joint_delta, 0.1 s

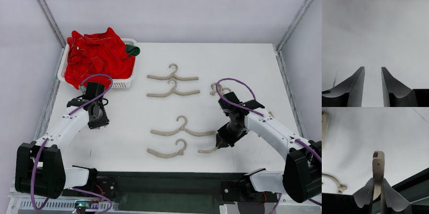R joints 22 75 48 -62 0 75, 165 -202 65, -1 1 -100, -79 -61 0, 11. L joints -9 73 45 -42 -11 -28, 243 289 66, 35 15 -92, 37 -93 -1, 25. Camera -156 15 947, 48 2 -87, 3 -100 -1

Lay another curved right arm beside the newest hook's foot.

R631450454497502816489 L617477472622594742499
